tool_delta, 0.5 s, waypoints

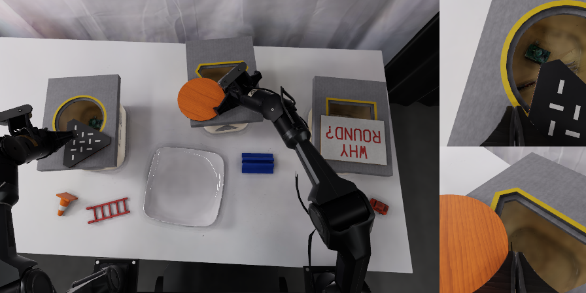R 4 700 389, -57 57 59, 72 0 70, 0. L -436 668 217, -15 90 42, 95 1 32, 0. Camera 859, -1 96 29, 100 1 0

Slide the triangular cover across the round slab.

R509496496500501499500 L500500500499501500500
